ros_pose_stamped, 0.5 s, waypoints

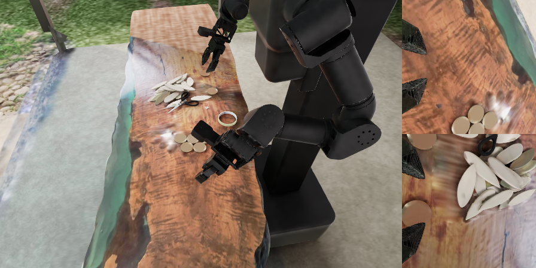R 142 -429 48, 44 6 -90, 13 -99 0, 70. L 279 252 113, 37 -31 -88, -64 -77 0, 40. Camera 371 778 917, -11 -65 -75, -99 17 0
right_pose: {position: {x: 0.1420, y: -0.4291, z: 0.0485}, orientation: {x: -0.972, y: -0.061, z: -0.225, w: 0.015}}
right_gripper: {position: 0.0703}
left_pose: {position: {x: 0.2791, y: 0.2519, z: 0.1131}, orientation: {x: 0.910, y: -0.332, z: 0.235, w: 0.083}}
left_gripper: {position: 0.0401}

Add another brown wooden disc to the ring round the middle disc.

right_pose: {position: {x: 0.1346, y: -0.4559, z: 0.0433}, orientation: {x: -0.973, y: -0.046, z: -0.224, w: 0.012}}
right_gripper: {position: 0.0706}
left_pose: {position: {x: 0.2791, y: 0.2518, z: 0.1131}, orientation: {x: 0.910, y: -0.332, z: 0.235, w: 0.084}}
left_gripper: {position: 0.0392}
